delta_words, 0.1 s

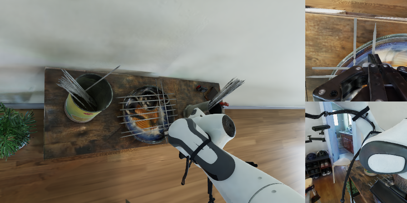R 469 706 87, -1 100 3, -98 -1 -20, 3. Camera 769, 47 84 27, 87 -49 0

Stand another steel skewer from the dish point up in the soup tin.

R left 6 up 44 near 2 cw 1 close 3
